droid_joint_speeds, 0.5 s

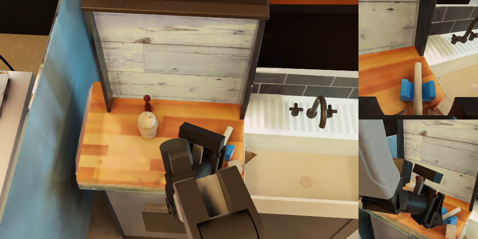R joints 20 92 19 33 40 20, 308 10 27, 77 -40 -50, -39 -91 13, 34. Camera -128 63 1017, 48 3 -88, 5 -100 0

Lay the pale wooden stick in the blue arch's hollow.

[0.22, -0.71, 0.04, -0.76, 0.18, 0.17, 0.23]
